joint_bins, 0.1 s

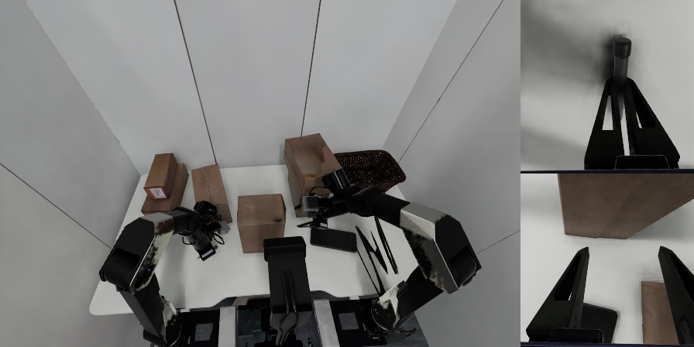R joints 26 94 -66 27 34 -59, 264 -97 158, 18 72 -67, 97 0 26, 57. L joints -22 102 -53 38 -2 37, 230 231 13, 3 -4 -100, -86 -50 -1, 9. Camera -106 36 799, 66 -2 -75, -6 -100 -3

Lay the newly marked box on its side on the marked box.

128 128 128 128 128 128 152 128 128 128 128 128 128 67
